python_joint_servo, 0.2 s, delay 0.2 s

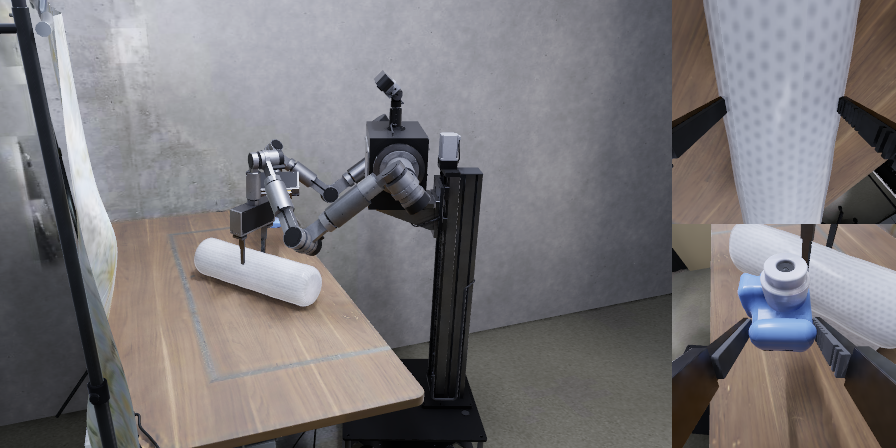R joints 146 -104 -84 -73 45 117 -62, 479 -1 171, -7 78 -62, 100 9 -1, 49. L joints -140 -91 134 -96 -40 125 -28, 532 207 113, 6 -5 -100, -54 -84 1, 89. Torso joints 642. Base. Head 0 46. Camera 250 1910 841, 1 -94 -34, -100 -1 0
right.servo_j([2.542, -1.812, -1.470, -1.265, 0.786, 2.035, -1.078])
right.gripper.move(0.049)
left.servo_j([-2.445, -1.594, 2.341, -1.678, -0.705, 2.179, -0.494])
left.gripper.move(0.089)
torso.move(0.642)
base.move(0.000, 0.000, 0.000)
head.move(0.000, 0.797)

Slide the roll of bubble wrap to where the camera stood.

right.servo_j([2.523, -1.844, -1.493, -1.276, 0.768, 2.009, -1.064])
right.gripper.move(0.006)
left.servo_j([-2.459, -1.550, 2.314, -1.651, -0.715, 2.158, -0.436])
left.gripper.move(0.082)
